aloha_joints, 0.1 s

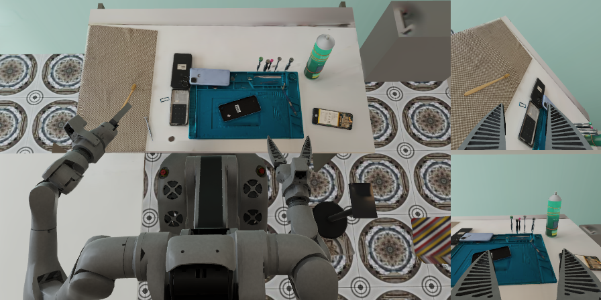R joints -157 -13 14 -167 22 -25 -12, 366 -266 201, 93 -2 -36, -2 -100 0, 119. L joints 119 36 -37 -135 -122 39 44, 480 299 179, 80 -27 -54, 25 -67 70, 74. Camera -6 -43 1244, 31 -1 -95, -2 -100 1
[2.077, 0.625, -0.651, -2.364, -2.132, 0.682, 0.761, 0.61, -2.745, -0.226, 0.252, -2.920, 0.377, -0.441, -0.205, 0.99]

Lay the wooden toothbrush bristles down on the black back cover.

[1.994, 0.830, -0.624, -2.183, -2.042, 0.868, 0.633, 0.51, -2.745, -0.226, 0.252, -2.920, 0.377, -0.441, -0.205, 0.99]
